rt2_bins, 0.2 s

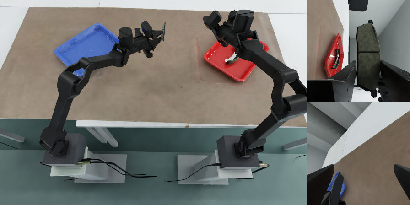R 508 -254 255, 84 43 -32, 5 -67 -74, 86. L 506 -37 188, 49 -87 0, 1 1 100, 29. Camera -158 -8 835, 43 0 -90, 1 -100 1

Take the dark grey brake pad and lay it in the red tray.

0 138 162 118 167 131 139 0 128 128 128 128 128 128 227
